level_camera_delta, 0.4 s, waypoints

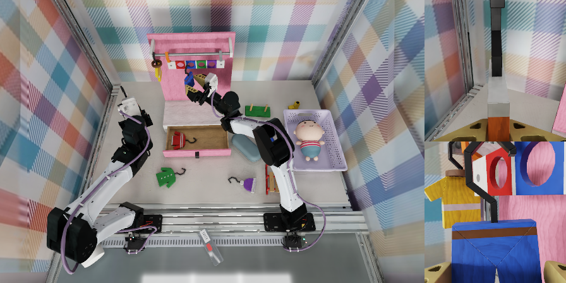R -88 663 653, -81 -34 48, 51 0 86, 54. L -299 642 511, -41 8 91, 91 -1 42, 10. Camera 954, 0 87 50, 100 1 0

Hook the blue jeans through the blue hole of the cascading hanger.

R502507507499501499459 L500500500500500500490
